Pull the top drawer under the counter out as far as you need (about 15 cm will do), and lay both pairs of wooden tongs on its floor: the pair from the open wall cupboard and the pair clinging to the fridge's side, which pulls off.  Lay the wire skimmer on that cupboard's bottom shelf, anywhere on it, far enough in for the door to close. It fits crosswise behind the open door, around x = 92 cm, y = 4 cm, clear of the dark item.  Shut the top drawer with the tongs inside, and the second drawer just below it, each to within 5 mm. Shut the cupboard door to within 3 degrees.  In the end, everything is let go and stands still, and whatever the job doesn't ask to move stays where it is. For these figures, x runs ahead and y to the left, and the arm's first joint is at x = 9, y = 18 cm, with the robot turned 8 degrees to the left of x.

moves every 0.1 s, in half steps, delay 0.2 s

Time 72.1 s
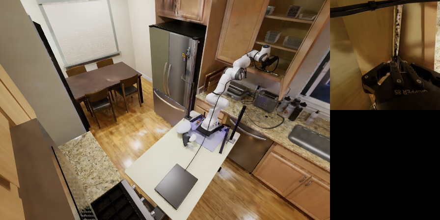C541 R801719698541588524423547457013e675695624

R507492505502494496490
R507492505502494496490
R505492503500494497490
R503492500
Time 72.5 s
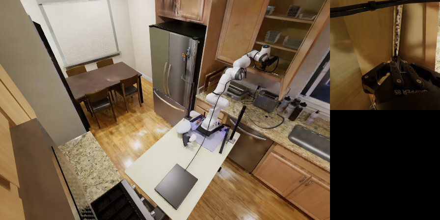C541 R802719699541588524424548457013e675695624

R503492500
R501492502
R500492500
R500494500
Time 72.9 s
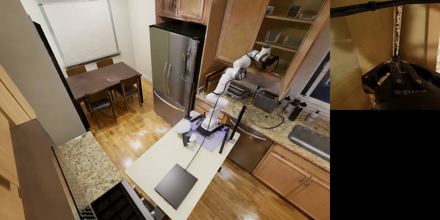C541 R802719699542587525425548455013e675695624

hold
hold
hold
hold
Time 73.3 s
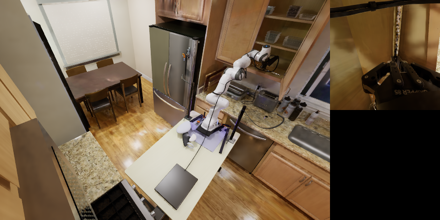C541 R803718699542587525425549455013e675695624

R499502498500500500514
R498502501500500500514
R498502501500500500514
R498502501500500500507
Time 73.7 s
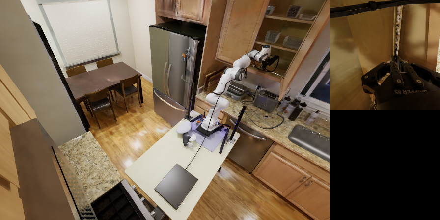C541 R803718699542587525425549455017e675695624

R499504498
R499504498
R499504498
R499504498
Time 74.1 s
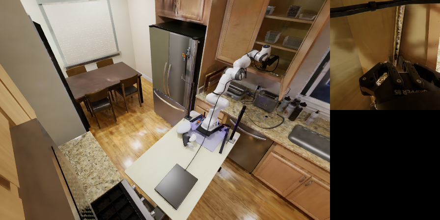C541 R803718699542587525426549455028e675695624

R499504498
R499504498
hold
hold
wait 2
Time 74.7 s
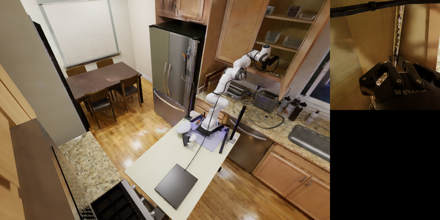C541 R803718699542587525425549455028e675695624

hold
R486478491
R476458481
R460444458
R443438435
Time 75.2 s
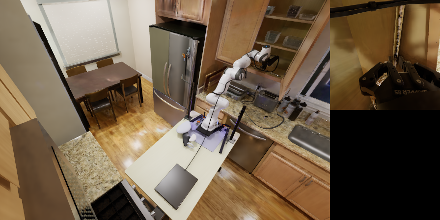C541 R803717699542587526426550455028e674694622

R423452400
R406466372497500505500
R396480352497500505500
R391486343
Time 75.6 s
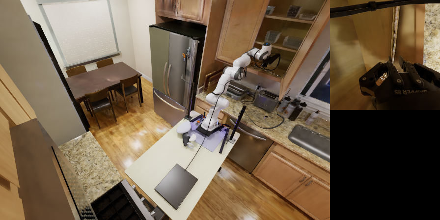C541 R798708691544586526426551456028e669689617

R391488340501496502500
R393486339504494499500
R397484335508492493500
R403480332509492492500
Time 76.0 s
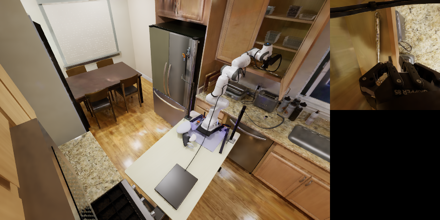C541 R786703668544587525426550456028e655680599

R408478328509492489500
R412474327511490488500
R415472327511490485500
R419472329511490485500
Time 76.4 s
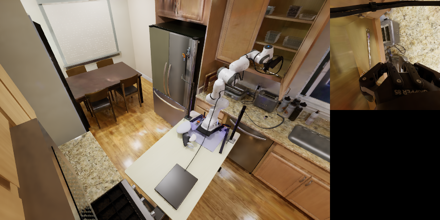C541 R773697640547583530430555456028e637680575

R422472329511492485500
R423472331509492486500
R423472331508492488500
R423472331509492489500
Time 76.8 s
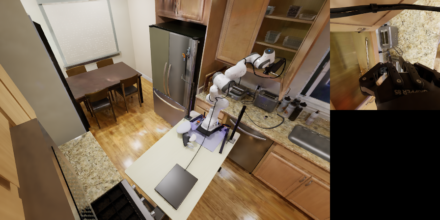C541 R764691618551578536436563456028e624685560

R423470331509492489500
R425470329508492491500
R426470328508492491500
R429468328508492491500
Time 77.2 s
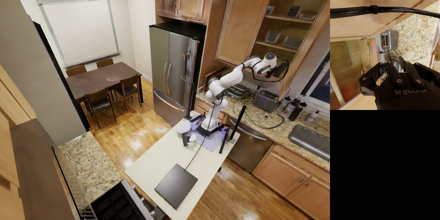C541 R752685589556570543443571458028e611696546

R435464329508492491500
R437464329508492491500
R464466338505492493500
R490470349503494495500
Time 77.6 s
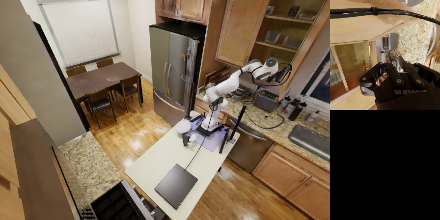C541 R742679564559564549450577461028e605705539

R531474372
R565478392501494502500
R591482412498496504500
R606482420495498507500
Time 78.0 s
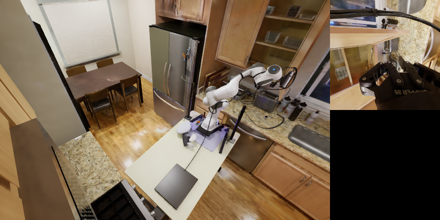C541 R740676545562559552455581462028e607709534

R608482426494500508500
R607480425491502508500
R604478427491502508500
R602476429492502507500
